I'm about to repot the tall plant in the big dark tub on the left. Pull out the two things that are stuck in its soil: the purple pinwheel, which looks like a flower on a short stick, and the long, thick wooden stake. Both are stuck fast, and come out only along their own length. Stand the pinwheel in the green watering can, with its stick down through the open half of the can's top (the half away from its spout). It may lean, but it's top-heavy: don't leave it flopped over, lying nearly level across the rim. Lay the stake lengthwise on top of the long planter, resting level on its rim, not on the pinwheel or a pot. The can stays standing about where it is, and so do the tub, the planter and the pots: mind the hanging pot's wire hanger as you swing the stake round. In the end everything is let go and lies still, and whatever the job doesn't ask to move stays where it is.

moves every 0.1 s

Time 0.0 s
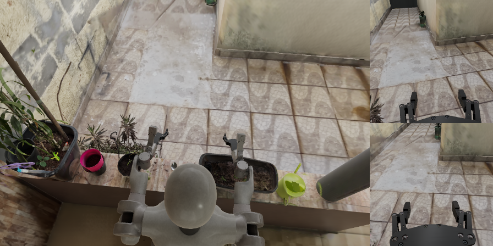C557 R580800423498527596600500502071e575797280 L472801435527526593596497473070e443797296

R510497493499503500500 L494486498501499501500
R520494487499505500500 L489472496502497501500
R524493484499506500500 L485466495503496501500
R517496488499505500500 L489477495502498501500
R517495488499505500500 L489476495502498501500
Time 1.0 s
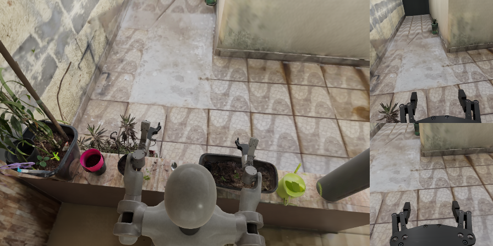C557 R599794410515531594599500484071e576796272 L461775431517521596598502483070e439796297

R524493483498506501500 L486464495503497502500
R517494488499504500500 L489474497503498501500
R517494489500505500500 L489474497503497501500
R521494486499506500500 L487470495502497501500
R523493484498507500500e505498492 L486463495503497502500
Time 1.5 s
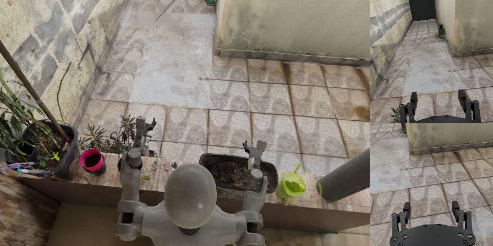C557 R609791403524533591597501474071e576796269 L455760428511517598599504488070e438795301

R517495488499505500500e507498494 L490473497503497501500
R517494488499504499500 L490474496503497501496
R522494485499505500500 L487471495502497501500
R524492483499506500500 L485464495503497502500
R517495487499505500500 L489473496503498501500
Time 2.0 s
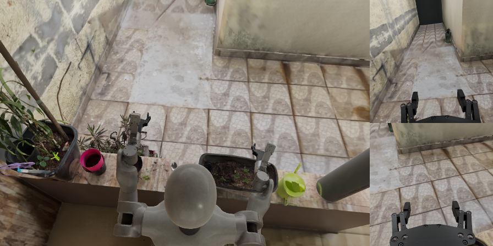C557 R619788396532535588594500466071e577795266 L449746426506514599600507493067e437794308

R516496487499505501500 L489473496503497501500
R520497483498506501500 L487469495502497501500
R523495480498507500500 L486462495503497502500
R515496486499504500500 L490473496503497502500
R514498485499504501500e504497491 L490473496503497501500
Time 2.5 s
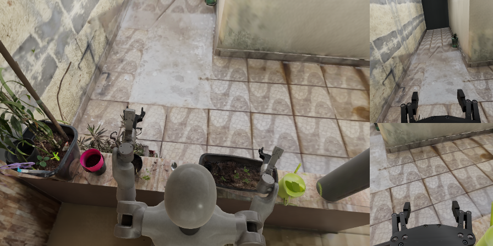C557 R628787388539538584590500457071e576795265 L443732424501510599600509498067e434790316

R517500480498505501500e504497489 L487470495502497501500e464481514
R521499477498506500500 L485463494503496502500e445471511
R515499484499505501500 L486473495502496503500e456476507
R513501483498505501500 L487471495502497503500e466476508
R515502479498505501500e501497488 L487468495503497503500
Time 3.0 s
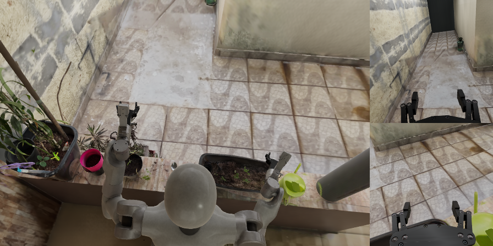C557 R636787379546541579586501449071e576794261 L437718422496507600599510503067e417780322

R517502476498505502500e502495485 L484464494503496503500
R513501482498504500500 L489476496502497501500e478478506
R512502481498504500500 L483477496503495503500
R513503477498505502500 L479476495503495503500
R515504475498505502500 L475472493505494502500
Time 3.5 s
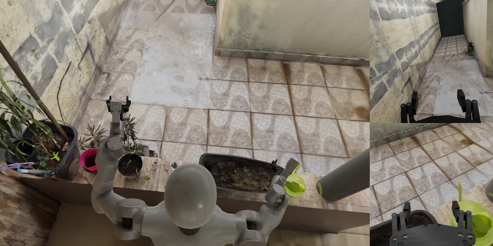C557 R643788368551545573582501442071e575793256 L429704419488501599598513512067e408770324

R511503482499504501500e504494486 L481480495504495502500e482484495
R513504479498505501500e505493484 L477488495504493502495e476484483
R518504472497506501500 L468493495504491503495
R517504473497505501500 L469496495504492503500
R516504473497505502500 L469502496504491503500e482493471
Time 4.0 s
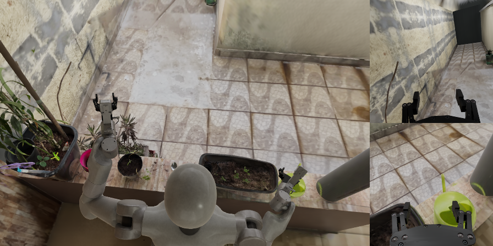C557 R650790356556549567576501435071e575790250 L415698417475491597595515526062e400766317

R517504470497506502500 L466507496505490503500e483494467
R516504473498506502500e503492484 L469509496503491503500
R516505473498506502500e505490482 L470511497503492502500
R520505469496507501500 L466509496505491502500
R518505472497506501500 L469511497503492502500
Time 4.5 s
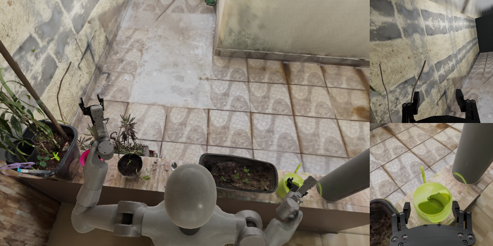C557 R659792341561554558569500427071e575787244 L398701415460481590589516543062e396766304

R517505473498506502500e503491486 L470511497503492502500
R518506470497506502500e505489483 L467510496505491502500
R519504470496506501500 L470511497504492501500
R510502484498503501500 L469511497503491501500
R503501496e507491489 L466510496505490502500
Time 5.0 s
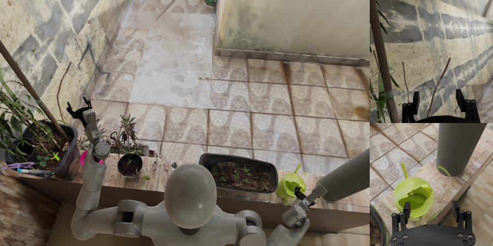C557 R665793330564557552563500422071e576784239 L382704413448471580580515558062e396768298

Re508489487 L470510497504492502500
R501501498 L470512497503492502495
L466510496505490502495
L470511497504492501500
Re508489488 L471510497504492501500
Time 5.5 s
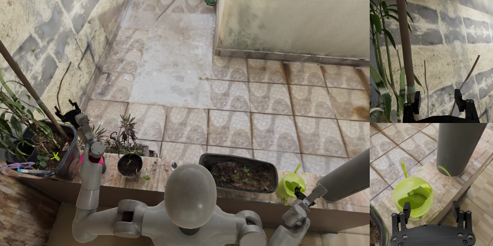C557 R666793330564557552563500422071e578782236 L366707411437462568570512571058e397770297

Re510486486 L469509496504491502500
R500502498 L472509497504492502500
L483505498502495501500e504505504
L486505499502497500500e505505505
Re508488490 L485504498503496500500
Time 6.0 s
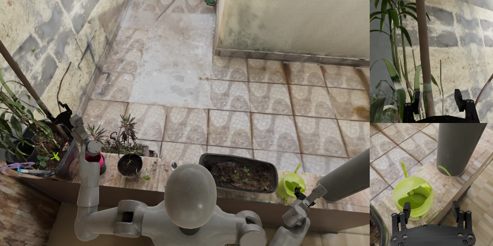C557 R665793330564557551563500422071e580779233 L355710409431456558561509579058e399771298

Re509487489 L486505499502496501500
L489503499501497501500
L491503499501498500500
L493501499502498500500
Re507491493 L493502499501498501500
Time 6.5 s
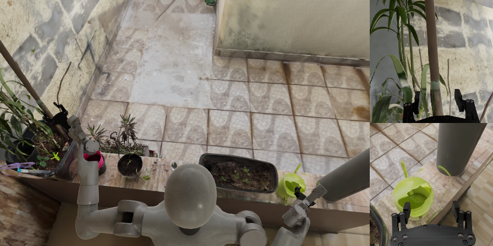C557 R666793330564557551563500422071e581776231 L350711409429454554557507582058e399771300

Re507490493 L493503500501498500500
L493503500501498500500
L495501499
L498501500
hold
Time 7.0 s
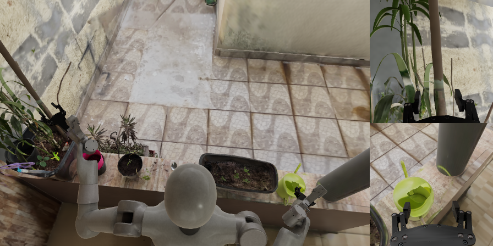C557 R666794330564558551563500422071e583774230 L347712409428453552555507583058e399771301

hold
hold
hold
hold
L489497508500500500494
L479494516500500500494
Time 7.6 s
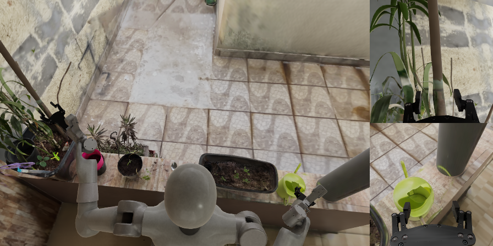C557 R666794330564557551563500422071e583774229 L344712411428453552556507583054e399770303

L475490518500499500492
L475490518500499500495
L479491515501500500494
L482493512
L490496506500500500460
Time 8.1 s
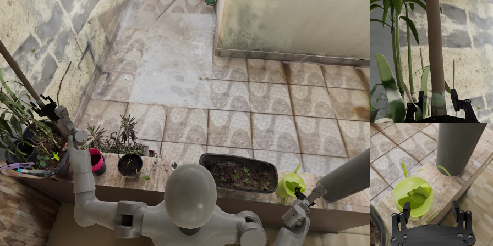C557 R666794330564557551563500422071e583774229 L334709419428453552555506583039e397765311

L497497501500500500460
L500499500500500500467
L498499498500499500477
L498499498500499500477
L498499498500499500477
L498495498
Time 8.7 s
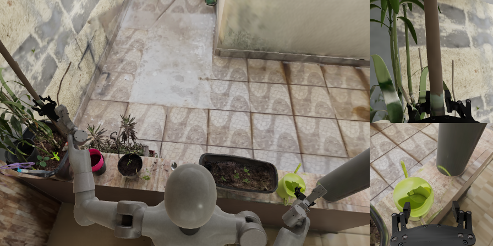C557 R666794330564557551563500422071e583774229 L334708420429454552556507583023e397765312

L498491498
L498487498
L499483498
L500478497
L500474496503500502490
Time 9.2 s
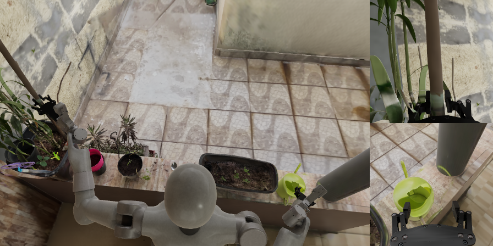C557 R666794330564557551563500422071e583774229 L334708421427457553555508583023e396764313

L501469496503500503490
L502464495504500503490
L503458494505500503490
L503471499
L504471503
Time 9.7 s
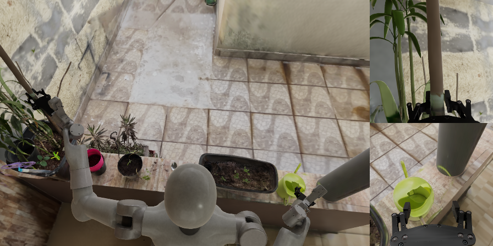C557 R666794330564557551563500422071e583774229 L333695420427454551554506584023e395759316

L504463502
L504454501
L504450502
L504466501
L503486500
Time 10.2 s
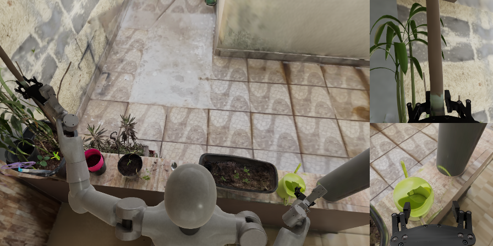C557 R666794330564557551563500422071e583774229 L334677420427453551555506584023e394752321

L502499502
L503499501
L503499501
L503498501
L502499501
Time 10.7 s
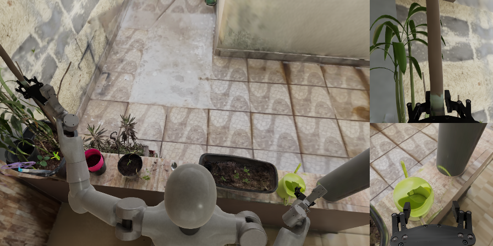C557 R666794330564557551563500422071e583774229 L335677420428453551555506583023e394752321

hold
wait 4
L515498503498503503490
L530496506496505506490
L529496505496505506490
L529497505496505506490
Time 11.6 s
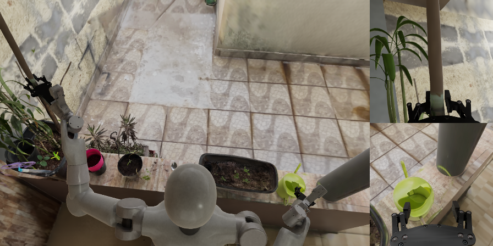C557 R666794330564557551563500422071e583774229 L346675422435450558560514579023e393752318

L532497506496505506490
L530497506496505506490
L530497506496505506490
L533497506496505506490
L530497506496505506490
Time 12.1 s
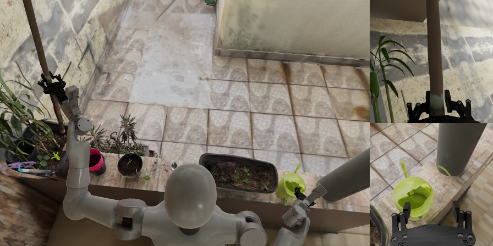C557 R666794330564557551563500422071e583774229 L362673425447448567565526572023e391752315

L530497506496505506490
L532497506495505506490
L530497506496505506490
L530497505496505506490e500499500
L533498505496505506490e500499500
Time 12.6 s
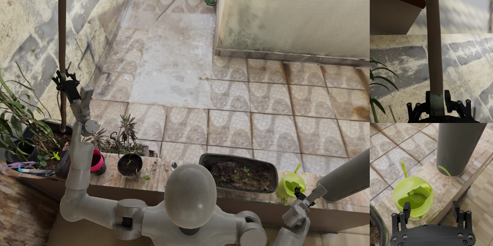C557 R666794330564557551563500422071e583774229 L379671428460448575567539563023e390749313

L530498504497505505490
L530499503496505505490
L533500503495505506490
L530500502496505506490
L530501501496505506490
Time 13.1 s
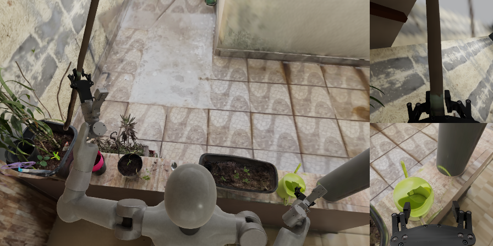C557 R666794330564557551563500422071e583774229 L395671429473450582568550553023e388747312

L533504501495505506490
L530505501496505505490
L529504499496505505490
L532506499495505506490
L529506499495504505490e500499501
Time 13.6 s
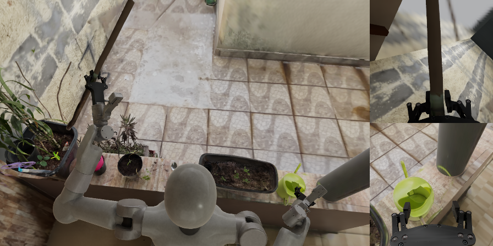C557 R666794330564557551563500422071e583774229 L412674429486455588567562542023e387744311

L529506499495504505490e500499503
L533506498496505505490
L530505498496505505490
L529504499496505505490
L531505498495505506490
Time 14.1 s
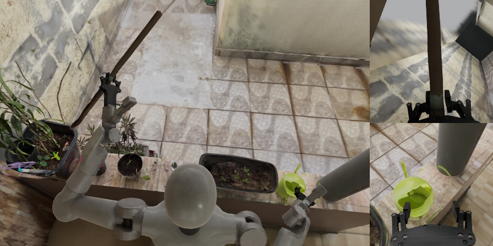C557 R666794330564557551563500422071e583774229 L429678428499462593564571530023e387742313

L529504498496505505490
L529503498496505505490
L532505499495505506490
L529504498497504505490
L529503498497505504490
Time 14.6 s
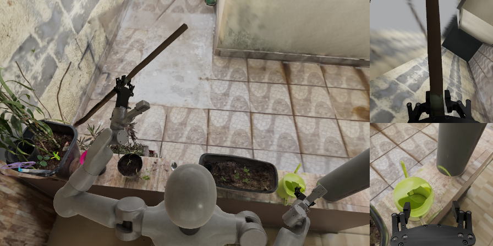C557 R666794330564557551563500422071e583774229 L444681427511471595558580518023e388741317

L534506498495506505490
L530503498496505505490
L530502498496505505490
L533504498496505505490
L531502498497505504490
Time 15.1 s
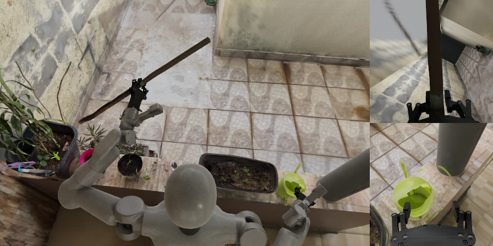C557 R666794330564557551563500422071e583774229 L461685426523481595550586505023e391739325

L530504498496505505490
L532506498495505505490
L530505497496505504490
L530507496497505504490
L531511496496504505490
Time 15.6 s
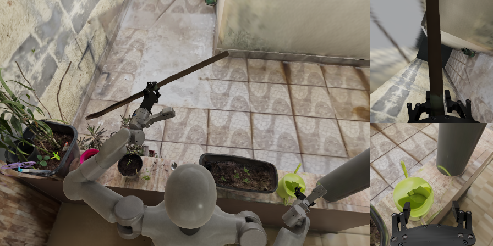C557 R666794330564557551563500422071e583774229 L477690424533492594541591494023e395737332

L529512496496504504490
L528512495497504504490
L528516495497504504490
L526515495497503504490
L525517494497503504490
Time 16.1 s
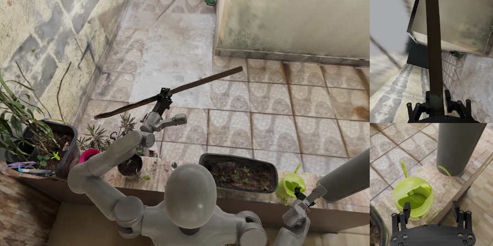C557 R666794330564557551563500422071e583774229 L490698421539500592533593486023e400736338

L527519493497503503490
L524519494497503503490
L524519494497503503490
L525520493497503503490
L525519493497503503490
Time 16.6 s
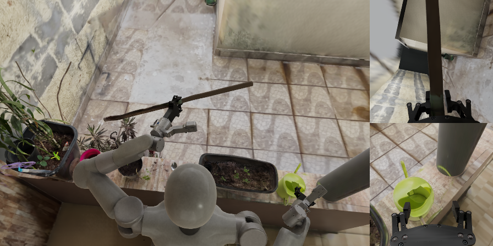C557 R666794330564557551563500422071e583774229 L503709418544508590526594479023e405736343

L524519493497502504490
L526521493496503504490
L524518493497503503490
L523518494497502503490
L525521494497503503490
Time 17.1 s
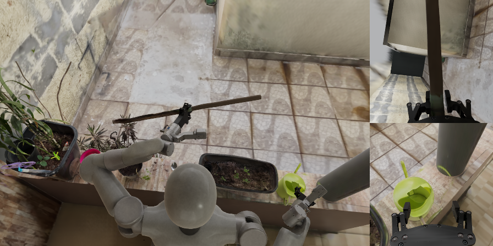C557 R666794330564557551563500422071e583774229 L515719414547517587519594472023e411736349

L524519494497503503490
L523520495497502503490
L526521494497502504490
L524519494497503503490
L523518494497503503490e518506510
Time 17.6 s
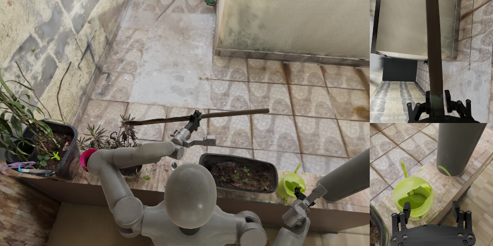C557 R666794330564557551563500422071e583774229 L527730410550525583511593466023e419737354

L525521494497502504490
L524522493496502503490
L523521493497503503490
L524523493497503503490
L522522494497502503490
